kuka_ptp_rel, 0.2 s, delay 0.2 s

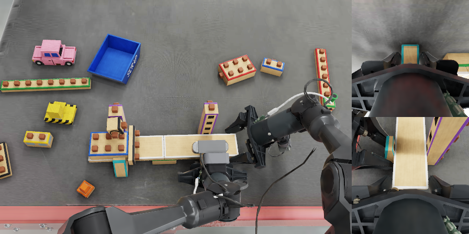R joints -9 106 -63 44 64 57, 328 -194 38, -1 62 -78, 100 1 0, 63. L joints -68 127 -98 41 60 -90, 275 -124 22, 60 1 -80, 0 100 1, 31. Camera -6 -4 840, 46 -5 -88, -4 -100 3

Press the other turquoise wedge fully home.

R: PTP_REL {A1 0.01, A2 0.16, A3 0.15, A4 -0.01, A5 -0.04, A6 -0.29}
R: GRIP(85.8)
L: PTP_REL {A1 0.16, A2 0.15, A3 -0.20, A4 -0.29, A5 0.04, A6 0.14}
L: GRIP(55.0)
